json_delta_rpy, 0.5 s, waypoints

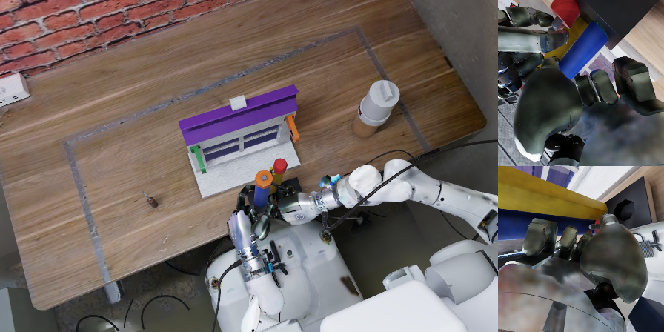R 345 -40 91, 47 11 -88, 18 -98 -2, 30, tips 41 -140 240, 43 -180 240, 32 -140 150, 53 -143 142, 67 -149 120. L 367 9 128, 60 -80 -4, 80 60 1, 38, tips -9 142 239, -8 193 238, 4 149 142, 22 153 132, 41 163 118. Camera 101 162 1357, 28 -12 -95, -39 -92 0

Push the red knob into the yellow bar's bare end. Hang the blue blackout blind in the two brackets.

{"right": {"position": {"x": -63.1, "y": -27.3, "z": 69.8}, "rotation": {"roll": -3.8, "pitch": 1.5, "yaw": 0.2}, "grip": 0.34, "index": {"index_x": 0.0, "index_y": 0.2, "index_z": -0.1}, "middle": {"middle_x": -0.1, "middle_y": -0.1, "middle_z": -0.1}}, "left": {"position": {"x": 0.2, "y": 0.3, "z": 7.3}, "rotation": {"roll": 0.0, "pitch": 0.0, "yaw": 0.1}, "grip": 0.00, "index": {"index_x": 0.1, "index_y": -0.2, "index_z": 0.0}, "middle": {"middle_x": 0.0, "middle_y": 0.1, "middle_z": -0.1}, "ring": {"ring_x": 0.0, "ring_y": -0.1, "ring_z": 0.1}}}
